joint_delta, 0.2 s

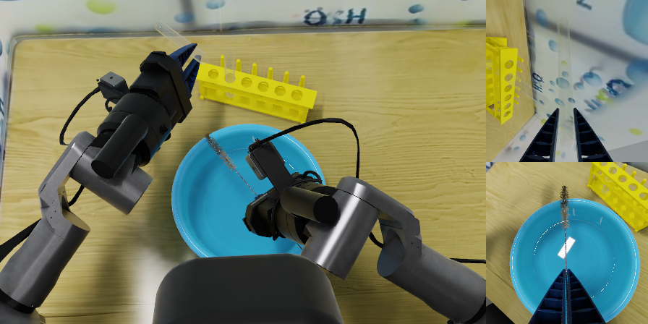R joints -25 -41 33 -131 -35 83 -63, 342 -69 160, 38 35 -85, 56 -82 -9, 2. L joints -32 24 -27 -98 17 38 -42, 570 29 238, 82 -43 -39, 51 21 84, 19. Camera 30 -24 1295, 32 -2 -95, -5 -100 0

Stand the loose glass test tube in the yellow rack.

R495495510511488515491498 L474488525515549543466481
